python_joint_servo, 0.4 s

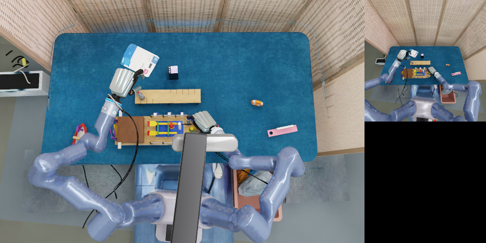R joints 48 -82 14 -108 -34 46 -40, 360 -26 109, -40 58 -71, 83 56 -1, 35, tips -34 82 131, -32 138 132, -28 83 92, -42 84 79, -72 98 93. L joints -49 -59 -20 -104 58 55 8, 501 197 331, 19 -65 -74, 87 -23 43, 29, tips 17 81 124, 14 133 126, 15 85 84, 29 85 71, 58 99 87. Camera 167 9 1422, 17 1 -99, 6 -100 0
right.servo_j([0.846, -1.435, 0.236, -1.888, -0.601, 0.806, -0.693])
right.gripper.move(0.035)
right.move_thumb(-0.034, 0.082, 0.131)
right.move_index(-0.032, 0.138, 0.132)
right.move_middle(-0.028, 0.083, 0.092)
right.move_ring(-0.042, 0.084, 0.079)
right.move_little(-0.072, 0.098, 0.093)
left.servo_j([-0.849, -1.030, -0.345, -1.819, 1.004, 0.968, 0.132])
left.gripper.move(0.029)
left.move_thumb(0.017, 0.081, 0.124)
left.move_index(0.014, 0.133, 0.126)
left.move_middle(0.015, 0.085, 0.084)
left.move_ring(0.029, 0.085, 0.071)
left.move_little(0.058, 0.099, 0.087)

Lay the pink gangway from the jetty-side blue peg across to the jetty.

right.servo_j([0.853, -1.391, 0.243, -1.898, -0.597, 0.777, -0.676])
right.gripper.move(0.041)
right.move_little(-0.072, 0.097, 0.093)
left.gripper.move(0.034)
left.move_index(0.014, 0.132, 0.126)
